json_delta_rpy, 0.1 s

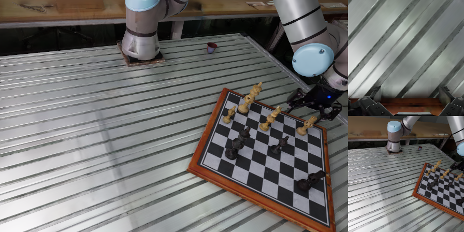R 506 422 6, -4 4 -100, 75 66 0, 90. Camera 722 -272 500, -55 39 -74, 42 89 16

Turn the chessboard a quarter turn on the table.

{"arm": {"position": {"x": 5.2, "y": -3.1, "z": 0.0}, "rotation": {"roll": 0.0, "pitch": 0.0, "yaw": -1.1}}}
